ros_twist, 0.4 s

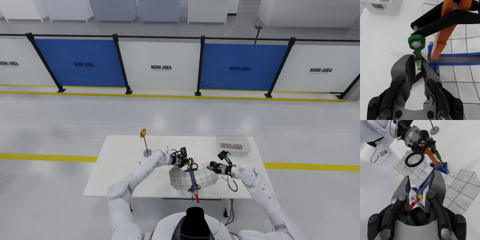R 447 -136 350, 40 84 -36, 71 -53 -46, 36. L 541 4 226, 19 -83 -52, -98 -19 -5, 10. Camera -101 44 1323, 70 2 -71, 3 -100 0

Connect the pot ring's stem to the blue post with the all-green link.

right_twist: {linear: {x: 0.000, y: 0.000, z: 0.000}, angular: {x: 0.00, y: 0.00, z: 0.00}}
right_gripper: {position: 0.037}
left_twist: {linear: {x: 0.005, y: 0.001, z: 0.014}, angular: {x: -0.02, y: 0.05, z: 0.00}}
left_gripper: {position: 0.000}
